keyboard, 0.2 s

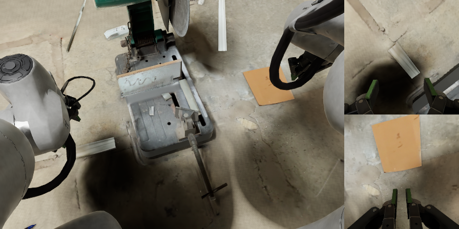R 386 665 542, -7 99 16, 100 6 6, 19. L -314 667 348, -10 98 14, 33 -10 94, 82. Camera 846, -2 86 52, 100 3 0

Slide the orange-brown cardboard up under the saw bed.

R> d10 f19 w20 k2 L> a5 f20 k2 q7 l2
